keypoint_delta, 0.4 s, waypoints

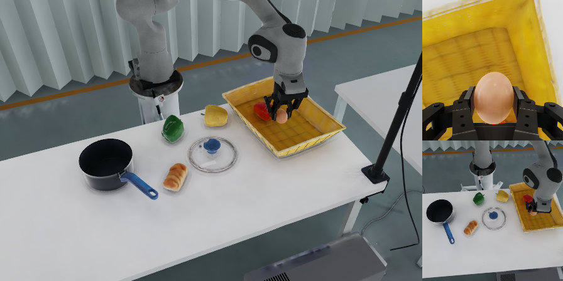R 241 923 1087, 0 100 1, -98 0 -20, 41. Camera 1050, 0 69 72, 100 0 0

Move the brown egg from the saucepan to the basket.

R509500500461500492539499507
